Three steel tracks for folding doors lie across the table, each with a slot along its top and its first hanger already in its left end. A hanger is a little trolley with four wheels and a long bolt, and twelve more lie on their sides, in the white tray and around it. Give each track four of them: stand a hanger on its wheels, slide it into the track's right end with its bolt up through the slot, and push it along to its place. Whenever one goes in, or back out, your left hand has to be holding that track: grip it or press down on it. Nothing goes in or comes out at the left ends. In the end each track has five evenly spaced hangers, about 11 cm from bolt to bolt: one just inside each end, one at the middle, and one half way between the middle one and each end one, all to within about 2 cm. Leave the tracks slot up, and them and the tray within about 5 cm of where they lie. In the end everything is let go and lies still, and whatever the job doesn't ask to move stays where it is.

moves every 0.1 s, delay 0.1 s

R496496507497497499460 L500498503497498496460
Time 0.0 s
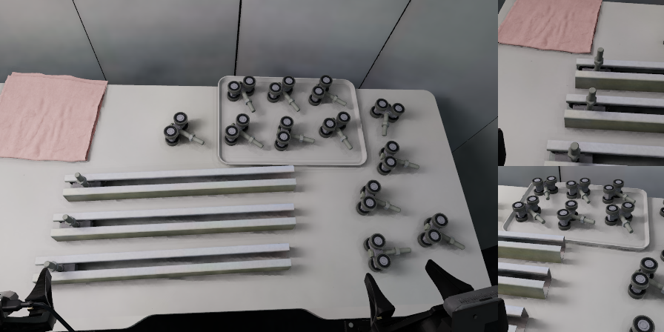C564 R572644275480545587597500522100 L425646271487552584598497517100

R493491515494495497460 L500496506495495492460
R490486527492492496460 L499494512491491486460
R488480535492490496465 L499492516489489483464
R489481541493490496478 L499492520488487481477
R491484544494491497493 L499493522488486482492
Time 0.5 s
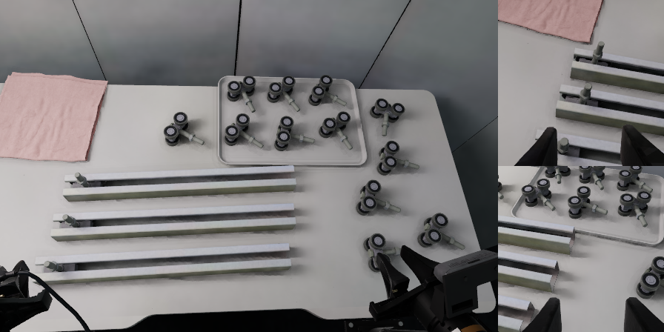C564 R568641285474558577595499533031 L425644276489564576594483529031

R494488545495492498500 L498496523488485483500
R497491546495493499500 L498497525487484483500
R499495547495493499500 L498500527487483484500
R501498547496494500500 L499501528487483483500
R503502547497495501500 L499505529487482484500
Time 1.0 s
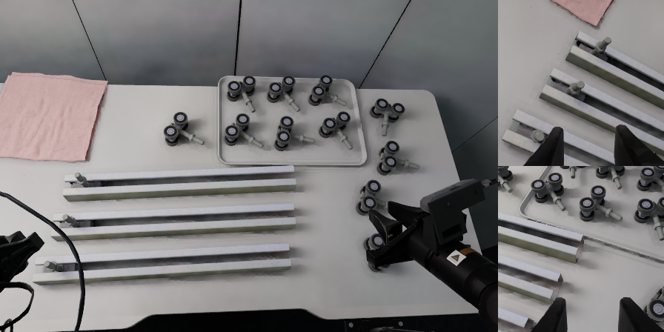C564 R566640302467567567590502543030 L424644286491579561580469552030

R505504546497496501500 L498507529487482486500
R507508545497496501500 L499510530487480486500
R508510544498497501500 L498512531487480487500
R510513543498498501500 L498516531487480488500
R511514543498498501500 L499518531487481489500
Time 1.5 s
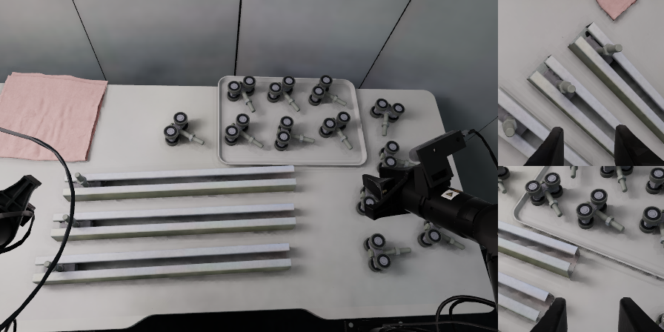C564 R567646319462571559588507547030 L422649298493590542556469576030

R512517541498498502500 L498521530487480490500
R513519540499499502500 L499524531486479490500
R514521538499499501500 L499528530486479491500
R514523537499500501500 L499529529486479492500
R515525535498500501500 L500533526486479493500
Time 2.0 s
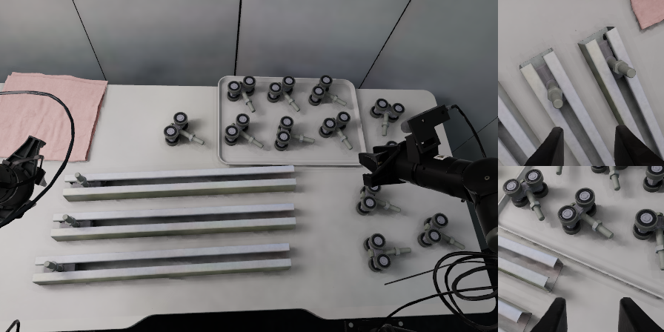C564 R571656334459574554586513549030 L420660311495598522529481594030

R515527533 L500535525486478494500
R516529531498500501500 L500537522486478495500
R516530529 L501537520487479495500
R517531528498501501500 L502534516489482496500
R516530525 L502529512491485497500
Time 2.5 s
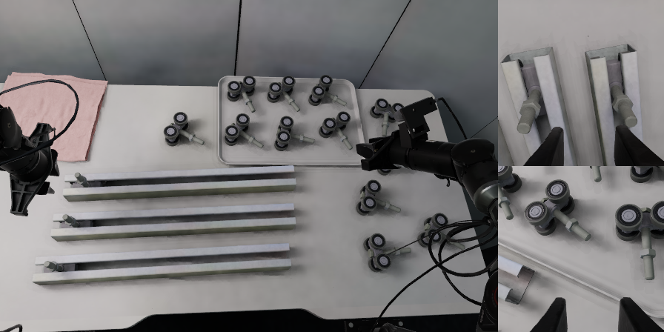C564 R576670345457576549586517548030 L419676320498600502500498600030

R512520518 L502518508494490498500
R511517515500501500500 L502509505497494499500
R510516514 L502503503499497499500
R510516513500501501500 L502501503
R509514511 L502501502
